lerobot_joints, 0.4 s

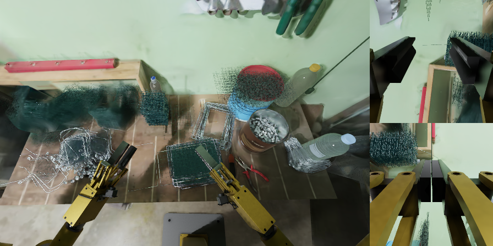R joints -36 94 -39 -95 -39 98 25, 419 4 225, 78 62 0, 1 -1 100, 1. L joints 57 46 30 -94 80 90 -49, 437 230 199, 87 -49 9, 5 -9 -99, 42. Camera 309 41 663, 42 2 -91, 1 -100 -2
{"right_j1.pos": -35.8, "right_j2.pos": 94.5, "right_j3.pos": -38.8, "right_j4.pos": -94.9, "right_j5.pos": -38.7, "right_j6.pos": 97.8, "right_j7.pos": 24.7, "right_grip.pos": 1, "left_j1.pos": 56.8, "left_j2.pos": 46.1, "left_j3.pos": 29.7, "left_j4.pos": -94.0, "left_j5.pos": 80.0, "left_j6.pos": 90.1, "left_j7.pos": -49.1, "left_grip.pos": 47}

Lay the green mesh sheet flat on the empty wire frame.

{"right_j1.pos": -35.8, "right_j2.pos": 94.5, "right_j3.pos": -38.8, "right_j4.pos": -94.9, "right_j5.pos": -38.7, "right_j6.pos": 97.8, "right_j7.pos": 24.7, "right_grip.pos": 0, "left_j1.pos": 36.3, "left_j2.pos": 41.9, "left_j3.pos": 44.2, "left_j4.pos": -88.8, "left_j5.pos": 93.2, "left_j6.pos": 82.7, "left_j7.pos": -70.0, "left_grip.pos": 49}
